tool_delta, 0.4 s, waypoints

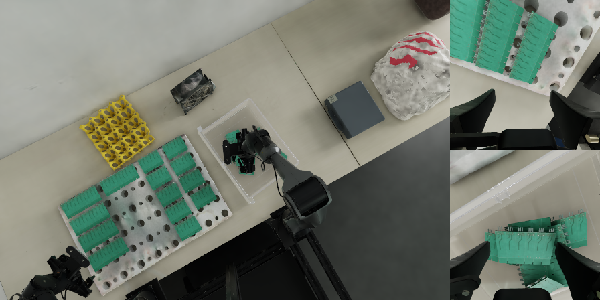R 69 1061 147, -15 99 -7, -10 6 99, 98. L -468 983 -245, 1 100 -1, 78 -1 -63, 82. Camera 1111, 0 99 15, 100 0 0

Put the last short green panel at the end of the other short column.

R500501502499499499501 L501500500500500500499
